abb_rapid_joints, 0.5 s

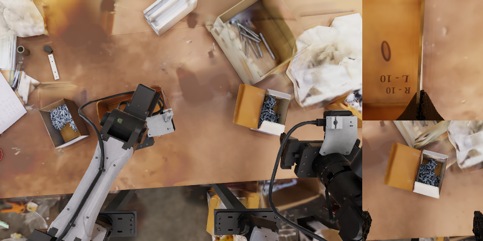R joints -14 77 99 -83 -7 -12, 279 -276 307, 48 1 -87, -1 -100 -1, 94. L joints -24 103 82 -69 0 50, 300 99 95, -1 1 -100, -96 -26 1, 2. Camera 298 2 857, 4 -3 -100, -1 -100 3
T_ROB_R: MoveAbsJ [-14.1,77.3,99.0,-83.4,-7.0,-12.1], vmax, fine, tool0;
T_ROB_R: g_MoveTo 94.0;
T_ROB_L: MoveAbsJ [-24.1,103.2,81.5,-68.7,0.1,50.4], vmax, fine, tool0;
T_ROB_L: g_MoveTo 2.2;

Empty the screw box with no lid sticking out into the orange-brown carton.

T_ROB_L: MoveAbsJ [-24.2,103.5,82.1,-69.3,0.1,50.3], vmax, fine, tool0;
T_ROB_L: g_MoveTo 32.0;
